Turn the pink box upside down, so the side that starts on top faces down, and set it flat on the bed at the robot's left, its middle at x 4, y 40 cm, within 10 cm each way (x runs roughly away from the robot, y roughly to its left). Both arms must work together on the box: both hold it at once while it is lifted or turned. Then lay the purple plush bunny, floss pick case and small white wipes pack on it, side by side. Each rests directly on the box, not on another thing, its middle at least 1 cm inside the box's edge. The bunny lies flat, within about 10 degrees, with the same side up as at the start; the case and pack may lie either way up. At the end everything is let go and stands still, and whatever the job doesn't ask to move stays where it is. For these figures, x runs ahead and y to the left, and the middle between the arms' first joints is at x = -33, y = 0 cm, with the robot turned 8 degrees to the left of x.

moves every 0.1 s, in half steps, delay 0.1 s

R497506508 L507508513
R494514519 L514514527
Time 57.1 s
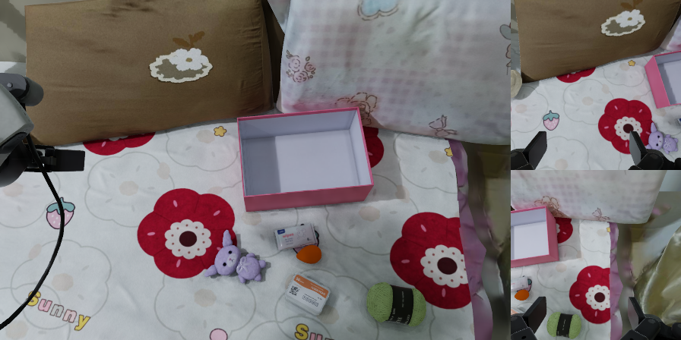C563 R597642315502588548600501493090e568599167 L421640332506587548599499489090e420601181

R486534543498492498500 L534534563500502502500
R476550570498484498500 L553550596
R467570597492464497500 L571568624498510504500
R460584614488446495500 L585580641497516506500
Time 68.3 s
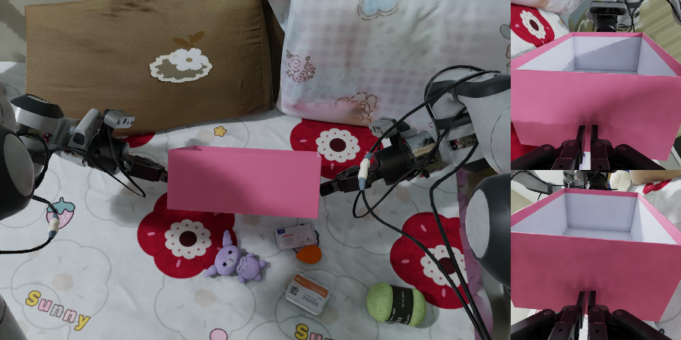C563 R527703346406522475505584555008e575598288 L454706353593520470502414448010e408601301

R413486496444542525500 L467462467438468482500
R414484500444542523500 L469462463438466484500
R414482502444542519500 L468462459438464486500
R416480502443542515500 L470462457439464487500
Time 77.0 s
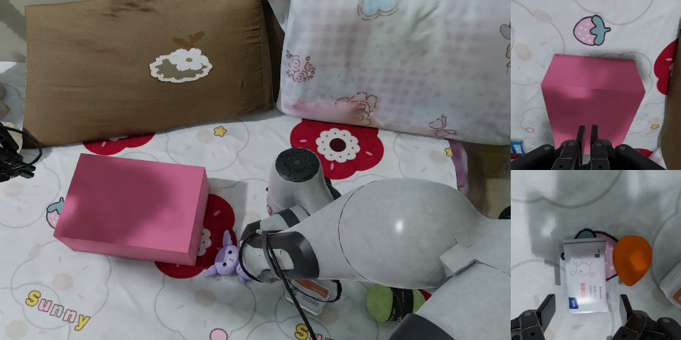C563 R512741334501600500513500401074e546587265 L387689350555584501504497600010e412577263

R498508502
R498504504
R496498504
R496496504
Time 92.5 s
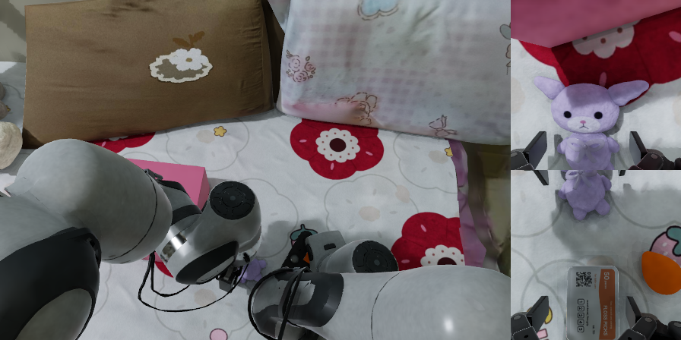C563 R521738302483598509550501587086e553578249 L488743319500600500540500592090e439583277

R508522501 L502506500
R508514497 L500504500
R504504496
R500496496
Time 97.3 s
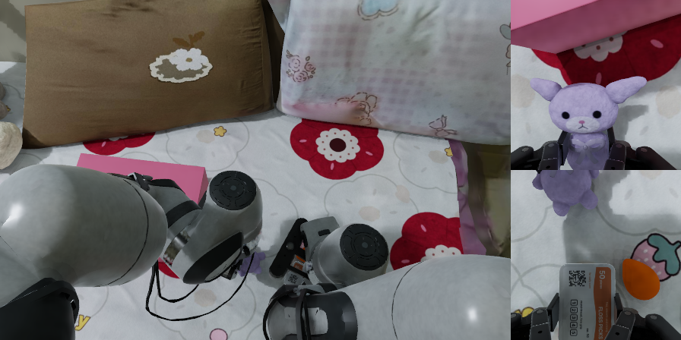C563 R522735307487599509549498587059e557576248 L487734320499600501541499591043e438578266

R499472464497502506490 L505496493
R499478468 L508498495
R499480470 L510498497
R499480470 L510498497
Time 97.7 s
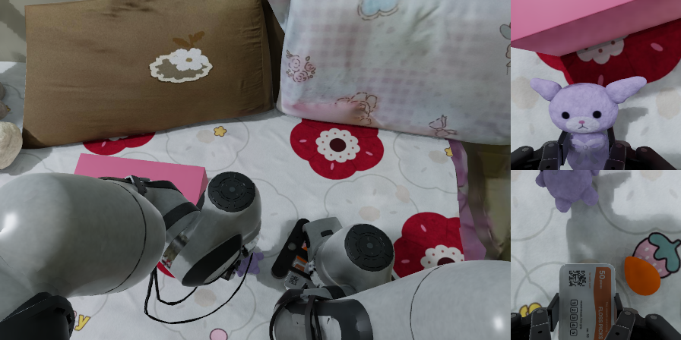C563 R523733306487599509549499587059e560575246 L486733320499600501541499591043e438578264

R496478474 L508498499
R490474483 L508498501
R489476493 L506498503
R490480501 L504498504
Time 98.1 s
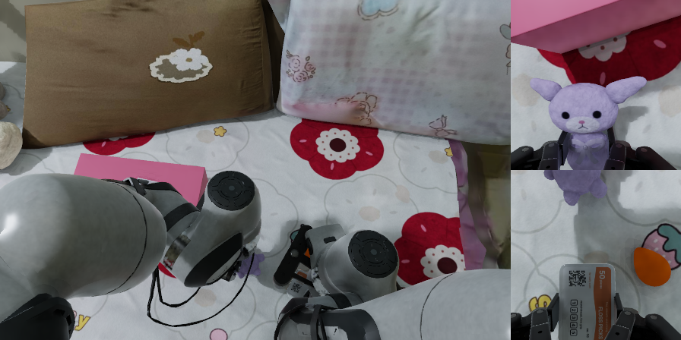C563 R523733302486599507550501587059e562574244 L487733319500600500541500591043e438578264

R495488507 L504500504
R499496508
R501504506
R501508506
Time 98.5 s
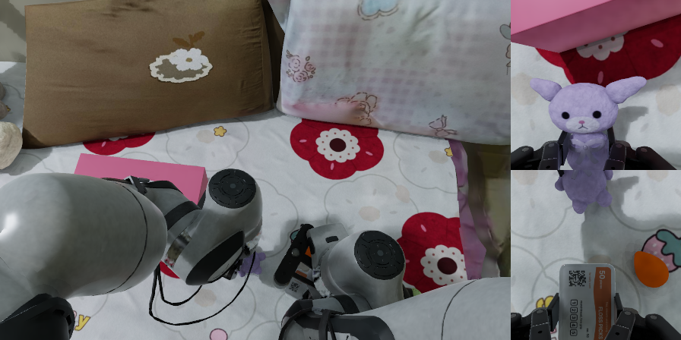C563 R522730302484598508550501587059e565573242 L487732320500600500541500591042e438578264

R500508504
R500508504
R500508504
R500508504
R500508504
R500508504
R500508504
R501506506
R499504506
R497500508
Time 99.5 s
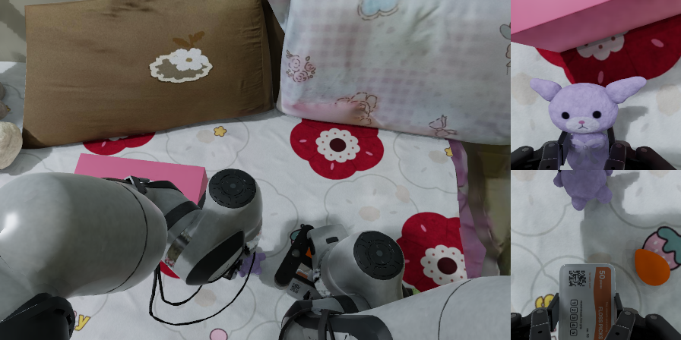C563 R523731302484599507550501587059e565573242 L487733320500600500541500591042e438578264

R497498508
R497498506
hold
hold
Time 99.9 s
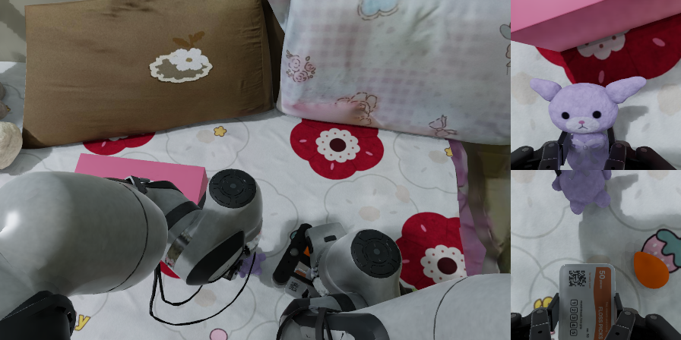C563 R522731302485598508550501587059e564574243 L488733319500600499541501591042e438578264

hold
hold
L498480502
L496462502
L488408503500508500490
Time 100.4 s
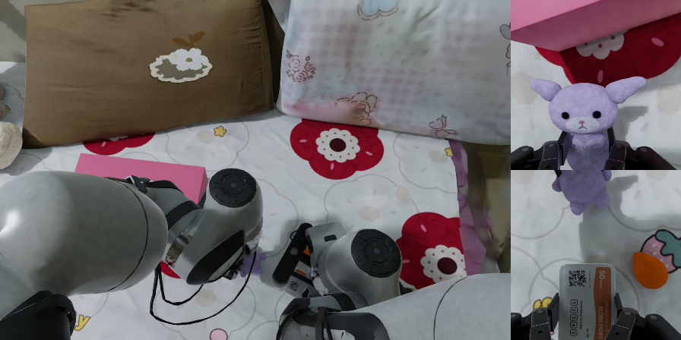C563 R522731303484598508550501587059e564574243 L488732320500600499541501591042e438577263

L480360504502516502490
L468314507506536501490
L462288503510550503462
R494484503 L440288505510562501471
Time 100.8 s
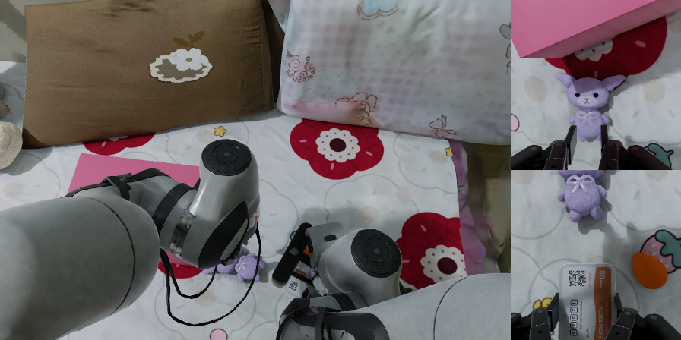C563 R522731303484598508550501587059e564574243 L486717322501600496551504586026e437575249

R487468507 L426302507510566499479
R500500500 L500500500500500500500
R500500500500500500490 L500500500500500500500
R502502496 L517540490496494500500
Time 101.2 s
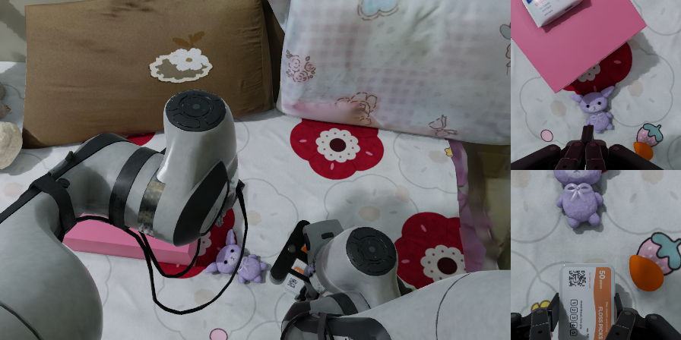C563 R521730304485599509551500586059e564574243 L478693326498600501569501573000e433575227

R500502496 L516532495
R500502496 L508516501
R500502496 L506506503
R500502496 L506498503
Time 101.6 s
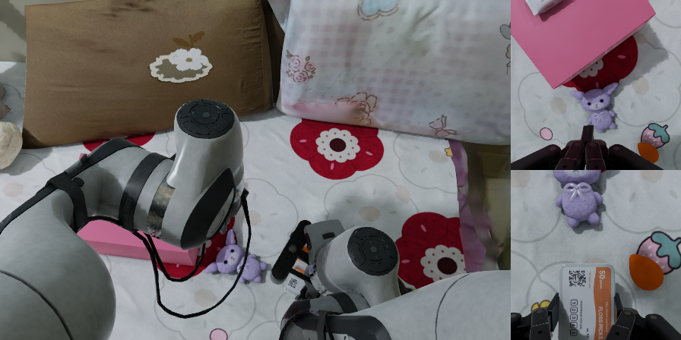C563 R522730304485599509551500586059e564574243 L479697324498600498568503573000e433575230

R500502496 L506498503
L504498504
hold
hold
